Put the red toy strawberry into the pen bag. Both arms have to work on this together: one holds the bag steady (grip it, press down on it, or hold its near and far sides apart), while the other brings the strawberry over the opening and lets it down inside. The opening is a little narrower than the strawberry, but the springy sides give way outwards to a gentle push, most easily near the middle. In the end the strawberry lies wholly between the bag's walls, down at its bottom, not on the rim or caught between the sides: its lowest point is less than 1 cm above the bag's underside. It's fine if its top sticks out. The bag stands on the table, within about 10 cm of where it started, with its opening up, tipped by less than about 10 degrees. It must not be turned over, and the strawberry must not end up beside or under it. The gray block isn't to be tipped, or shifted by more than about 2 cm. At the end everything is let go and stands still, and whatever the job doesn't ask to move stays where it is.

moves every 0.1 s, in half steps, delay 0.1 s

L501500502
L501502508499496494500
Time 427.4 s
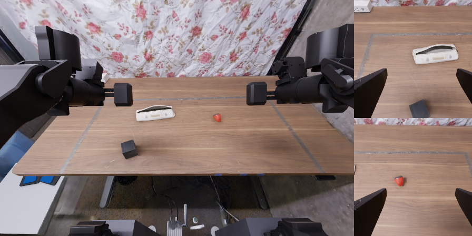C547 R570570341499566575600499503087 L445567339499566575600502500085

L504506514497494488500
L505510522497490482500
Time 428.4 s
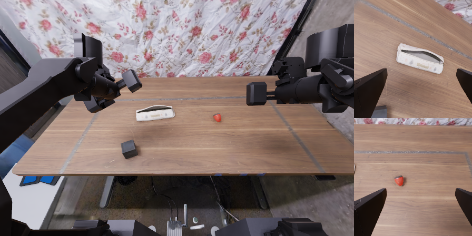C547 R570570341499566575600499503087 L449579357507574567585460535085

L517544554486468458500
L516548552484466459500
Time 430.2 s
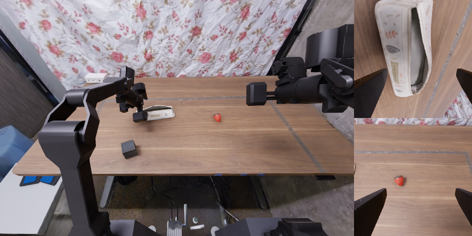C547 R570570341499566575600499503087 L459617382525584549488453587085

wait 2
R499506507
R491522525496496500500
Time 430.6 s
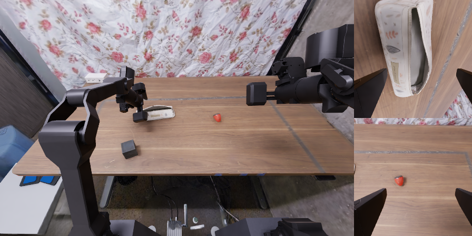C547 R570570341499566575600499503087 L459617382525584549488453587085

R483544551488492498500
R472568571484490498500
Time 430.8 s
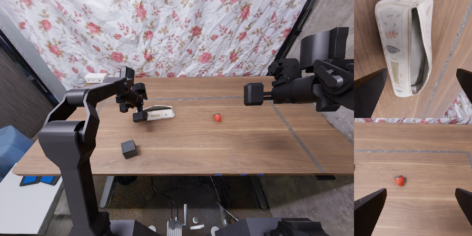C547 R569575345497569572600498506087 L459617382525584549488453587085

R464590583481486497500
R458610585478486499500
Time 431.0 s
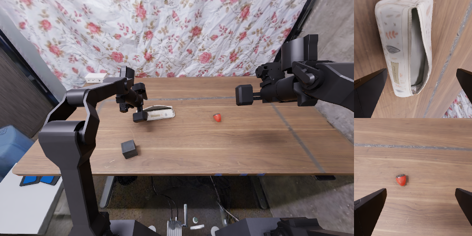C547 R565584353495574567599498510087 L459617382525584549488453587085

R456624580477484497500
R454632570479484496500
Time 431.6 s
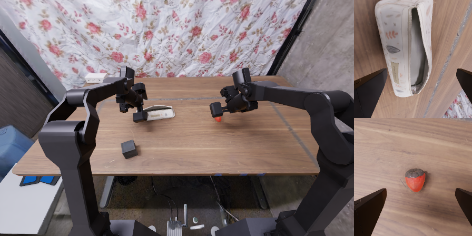C547 R554620370488586549597500524087 L459617382525584549488453587085

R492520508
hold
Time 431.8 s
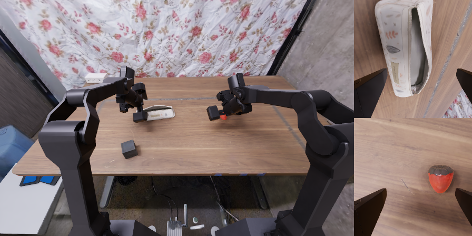C547 R553623370488587548597500526087 L459617382525584549488453587085

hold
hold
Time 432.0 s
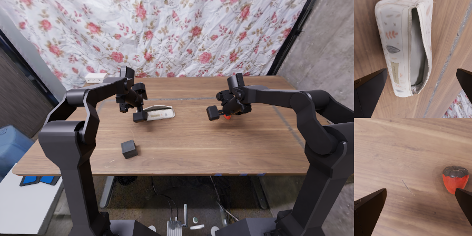C547 R553623370488587548597500525087 L459617382525584549488453587085

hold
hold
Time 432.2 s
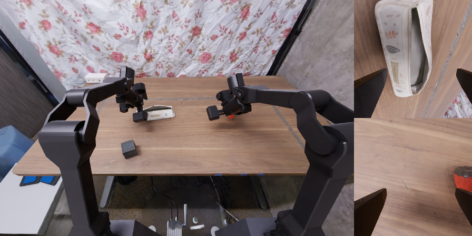C547 R553623370488587548597500525087 L459617382525584549488453587085

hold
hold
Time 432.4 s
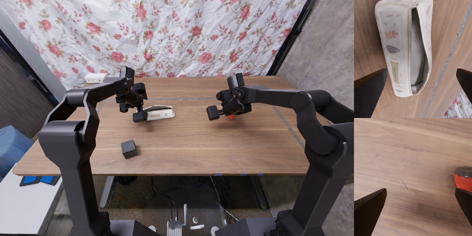C547 R553623371488587548597500525087 L459617382525584549488453587085

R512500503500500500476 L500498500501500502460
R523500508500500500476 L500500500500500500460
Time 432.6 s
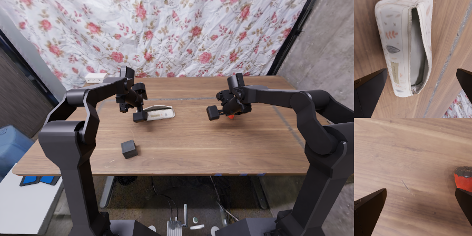C547 R554623371488587548597500525073 L459617382525584549488453587071

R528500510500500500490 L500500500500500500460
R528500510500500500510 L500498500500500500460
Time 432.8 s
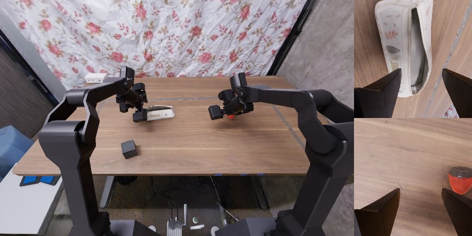C547 R557623372488587548597500525066 L459617382525584549488453587028

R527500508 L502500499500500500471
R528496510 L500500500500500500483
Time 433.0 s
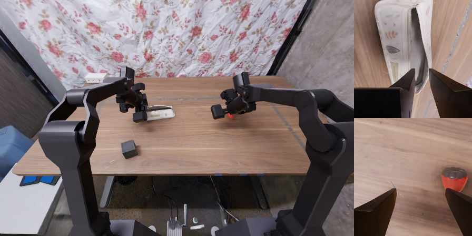C547 R559623373488587548597500525061 L459617382525584549488453587000

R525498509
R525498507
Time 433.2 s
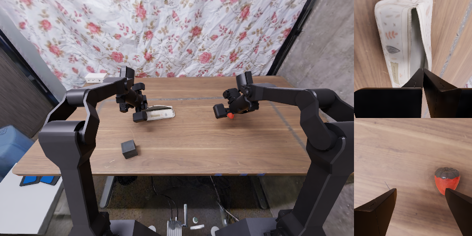C547 R562623373488587548597500525061 L459617382525584549488453587000

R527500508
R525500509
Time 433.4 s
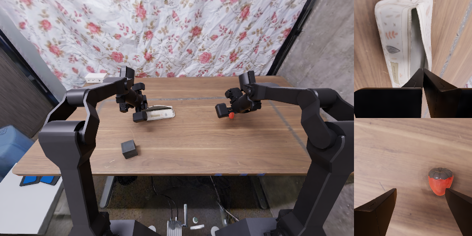C547 R565623374487587548597500525061 L459617382525584549488453587000

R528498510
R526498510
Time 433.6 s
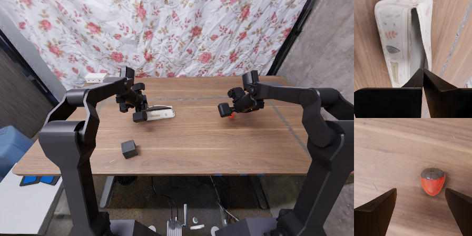C547 R568623375487587548597500525061 L459617382525584549488453587000

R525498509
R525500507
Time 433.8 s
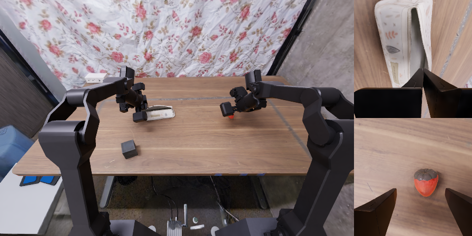C547 R570623376487587548597500525061 L459617382525584549488453587000

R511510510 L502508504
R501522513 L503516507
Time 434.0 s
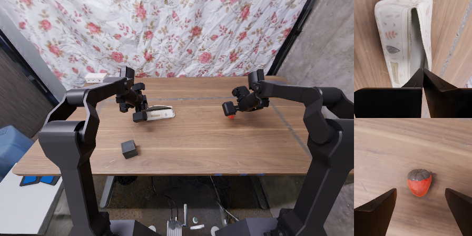C547 R572623377487587548597500525061 L459618382525584549488453587000

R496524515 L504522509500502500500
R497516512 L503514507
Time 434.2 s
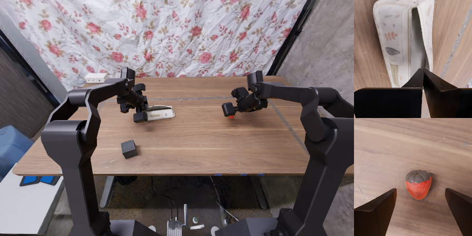C547 R572626378487587548597500526061 L460620383525584549489453587000

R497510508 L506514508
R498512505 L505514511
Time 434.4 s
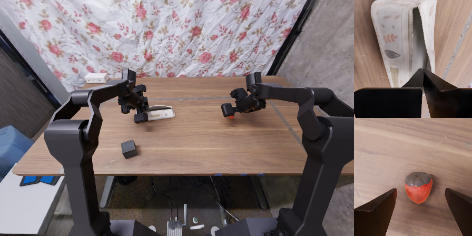C547 R571627379487587548597500526061 L460621384525584549489453587000

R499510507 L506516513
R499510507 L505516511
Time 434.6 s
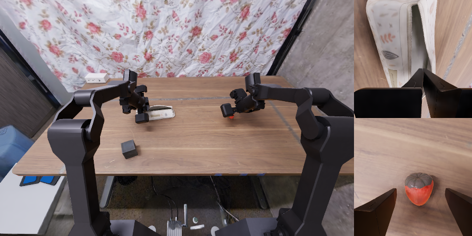C547 R571628380487587548597500526061 L461623385525584548490453587000

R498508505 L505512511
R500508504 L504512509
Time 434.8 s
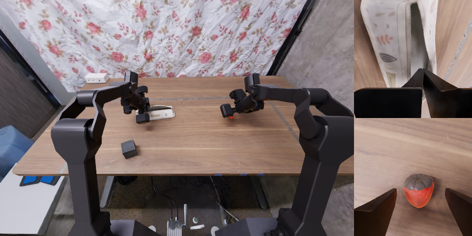C547 R571629380487587548597500526061 L461625386525584548490453587000

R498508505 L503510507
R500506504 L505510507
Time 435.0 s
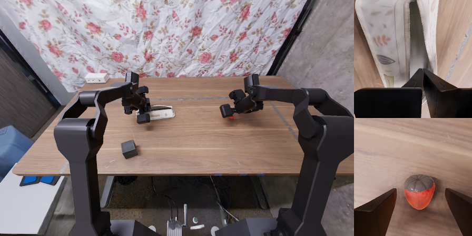C547 R571630381487587548597501526061 L461626387525584548490453587000

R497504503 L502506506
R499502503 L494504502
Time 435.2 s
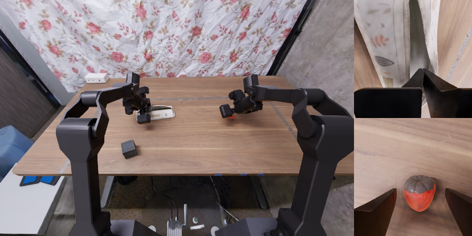C547 R571630381487587548597501526061 L462626387525584548490453587000

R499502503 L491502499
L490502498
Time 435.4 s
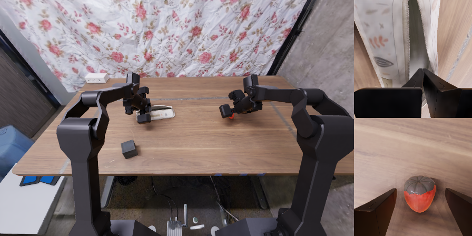C547 R571631381487587548597501526061 L461627387525584549489453587000

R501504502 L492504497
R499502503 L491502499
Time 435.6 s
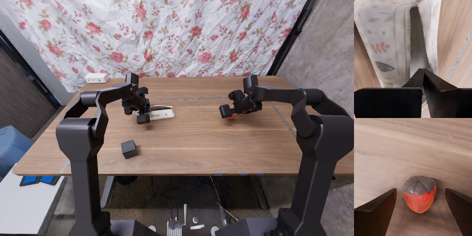C547 R571631381487587548597501526061 L460627387525584548489453588000

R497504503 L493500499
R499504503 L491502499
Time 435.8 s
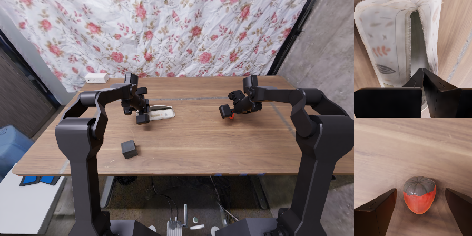C547 R571631381487587548597501526061 L459627387525584548489453587000

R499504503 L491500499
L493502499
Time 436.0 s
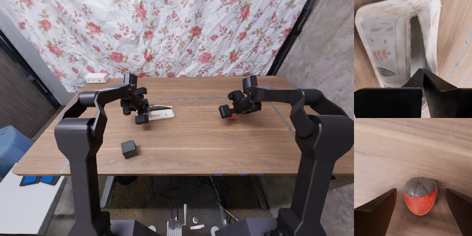C547 R571632382487587548597501526061 L458627387525584549489453587000

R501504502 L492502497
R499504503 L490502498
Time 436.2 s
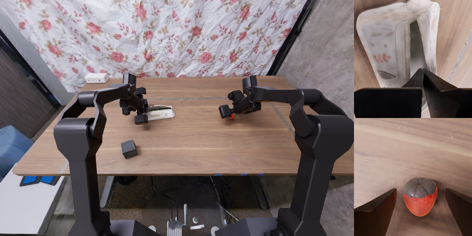C547 R571632382487587548597501526061 L458627387525584548489453587000

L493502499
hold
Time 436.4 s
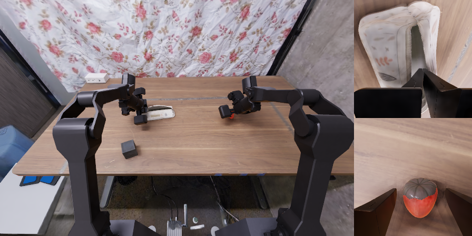C547 R571632382487587548597501526061 L457627387525584549489453587000

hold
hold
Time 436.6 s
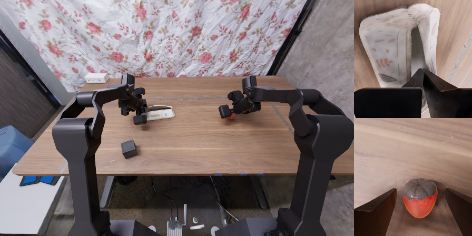C547 R570632382487587548597501526061 L457627387525584549489453587000

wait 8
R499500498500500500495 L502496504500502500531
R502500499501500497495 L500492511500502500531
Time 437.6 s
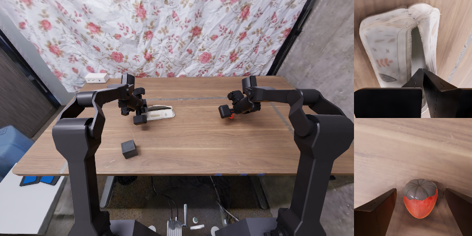C547 R570632382487587548597501526060 L457627387525584548489453587006

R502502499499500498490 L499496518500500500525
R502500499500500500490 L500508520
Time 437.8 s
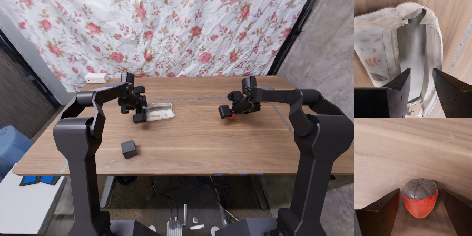C547 R571632382488587548597499525054 L457626389525584549490452587031

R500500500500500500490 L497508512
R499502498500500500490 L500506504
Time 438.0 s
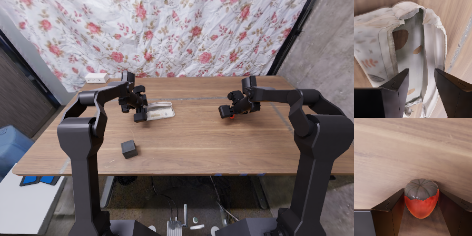C547 R571632382488587548597500525042 L456626391525583549490452587031

R500498500500500500490 L500504500
R502500499500500500490 L500504500
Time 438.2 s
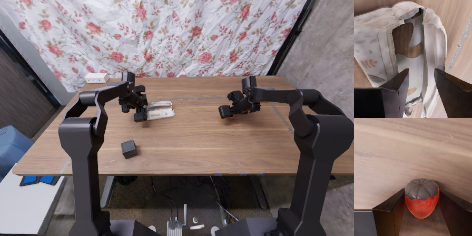C547 R571632382488587548597500525036 L456626391525583549490452587031

R499500498500500500490
R499500498500500500495 L497504499
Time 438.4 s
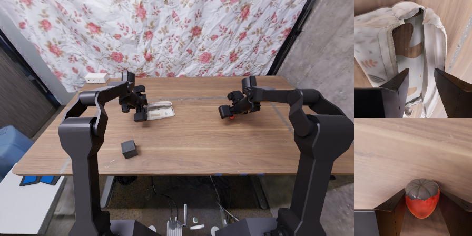C547 R571632382488587548597500525034 L456626391525583549490452587031

R497488499500500500490 L497504499
R497476499500500500495 L500504500
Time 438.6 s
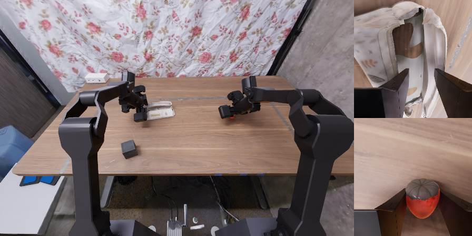C547 R571632382488587548597500525034 L456626391525583549490452587031

R498468501500500500495 L502504499
R498468501500500500495
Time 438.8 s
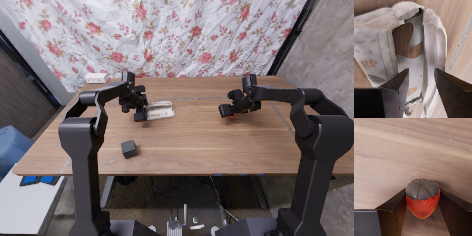C547 R570629382488587548597500525033 L456626391525583549490452587031

R497470499500500500505
R499482498 L499506498
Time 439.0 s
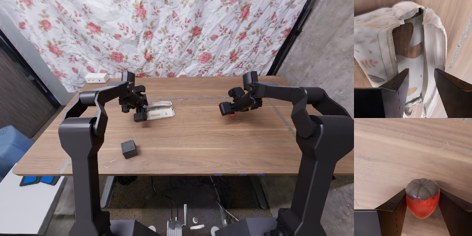C547 R570626382488587548597500525033 L456626391525583549490452587031

R494486501
R487488501
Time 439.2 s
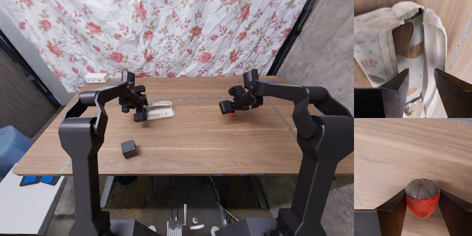C547 R570625382488587548597500525033 L456626391525583549490452587031

R485486500
R487488499
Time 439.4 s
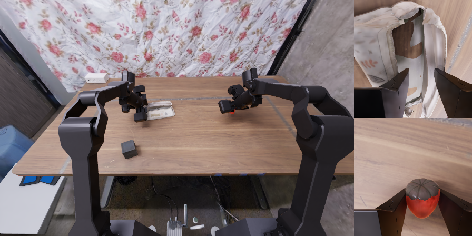C547 R568623382488587548597500526033 L456626391525583549490452587031

R489486500
R489488500
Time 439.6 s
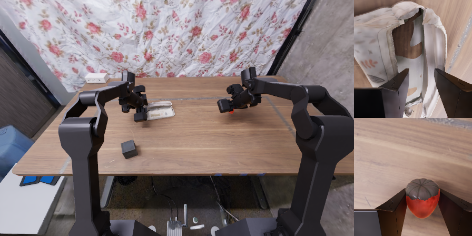C547 R567622382488587548597500525033 L456626391525583549490452587031

R490490502
R489490500
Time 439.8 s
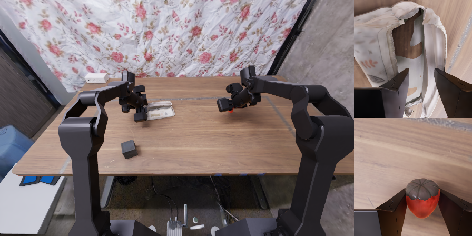C547 R566621382488587548597500525033 L456626391525583549490452587031

R492490501
R494494501
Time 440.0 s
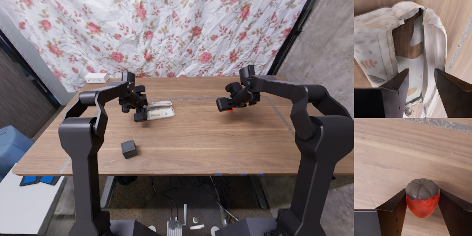C547 R565621382488587548597500526033 L456626391525583549490452587031

R494492501
R493494499
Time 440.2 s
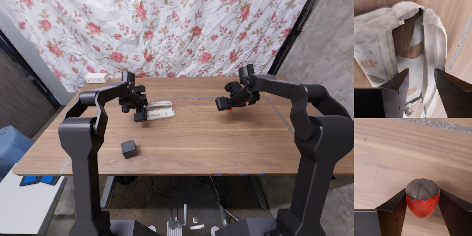C547 R565620383488587548597500525033 L456626391525583549490452587031

R494492501
R494494501
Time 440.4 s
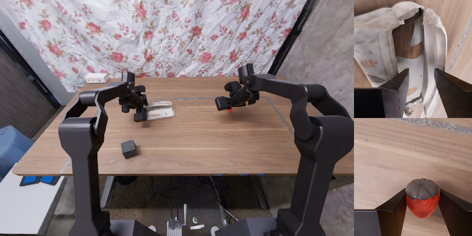C547 R564619383488587548597500526033 L456626391525583549490452587031

R494490501
R494494501
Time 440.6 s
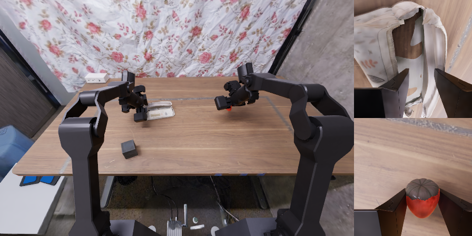C547 R563619383488587548597500525033 L456626391525583549490452587031

R494494501
R494492501
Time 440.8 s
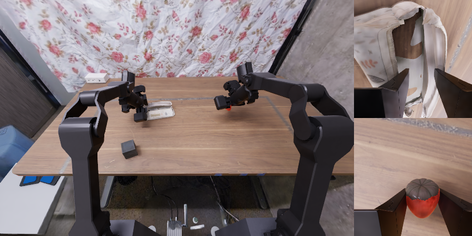C547 R562618383488587548597499526033 L456626391525583549490452587031

R494492501
R496496500
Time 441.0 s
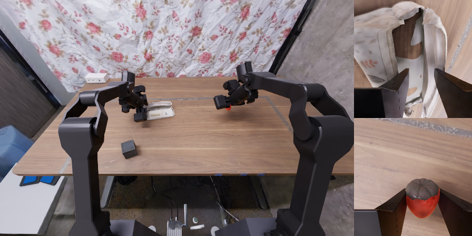C547 R562618383488587548597500525033 L456626391525583549490452587031

hold
hold
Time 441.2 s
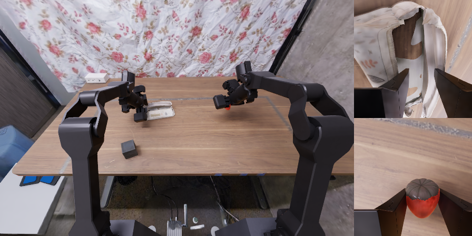C547 R561617383488587548597500526033 L456626391525583549490452587031

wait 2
R479498511503498503500
R422498540510494509500
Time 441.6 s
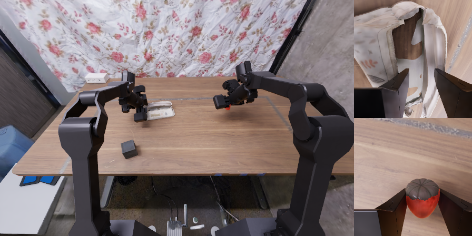C547 R561617383488587548597500526033 L456626391525583549490452587031

R343492570520488515500
R268490578526482524500
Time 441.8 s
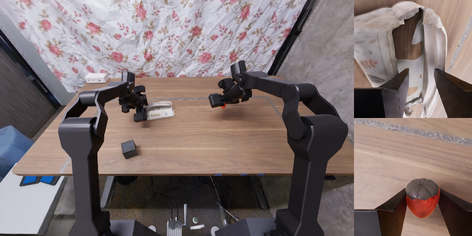C547 R547617390482583553596502529033 L456626391525583549490452587031

R223488559529478531500
R206490524527476536500
